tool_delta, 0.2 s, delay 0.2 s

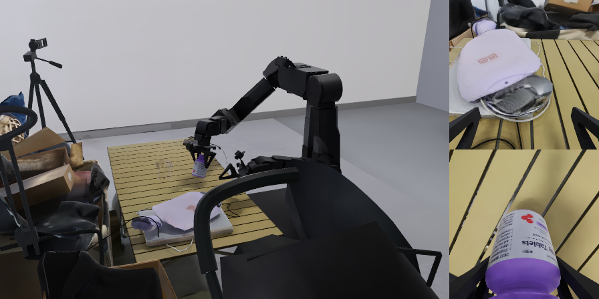R -104 721 1777, -10 98 -17, -77 3 64, 62. L 5 710 1555, -89 32 -32, -35 -3 94, 99. Camera 814, 0 34 94, 100 0 0

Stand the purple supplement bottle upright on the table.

R503499509498460501459 L498502500500500500500
